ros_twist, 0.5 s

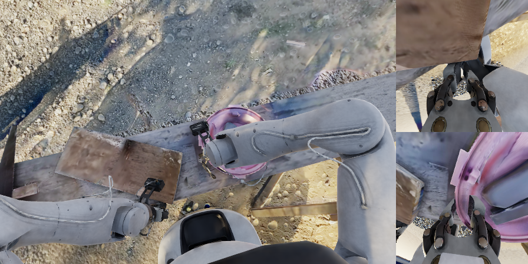R 380 -80 43, 19 13 -97, 18 -98 -10, 28. L 200 134 17, -6 -35 -94, -37 -86 34, 0. Camera 228 -2 904, 28 -7 -96, -24 -97 0

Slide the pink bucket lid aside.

right_twist: {linear: {x: 0.000, y: -0.004, z: -0.002}, angular: {x: 0.00, y: 0.00, z: 0.00}}
right_gripper: {position: 0.000}
left_twist: {linear: {x: 0.000, y: 0.000, z: 0.003}, angular: {x: 0.00, y: 0.00, z: 0.00}}
left_gripper: {position: 0.000}
